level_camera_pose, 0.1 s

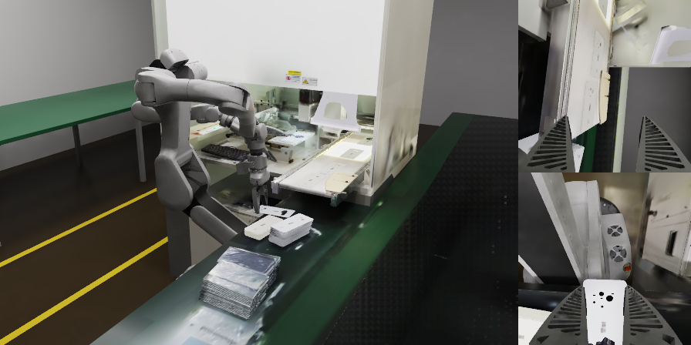R 9 849 1892, 8 100 -3, 43 -1 90, 68. L 93 617 2003, 86 38 -34, 36 -93 -11, 119. Camera 876, 0 34 94, 100 0 0
R502712723508600497543499590068 L523654751586538466536407489119

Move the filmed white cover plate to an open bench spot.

R502712723508600497543499590063
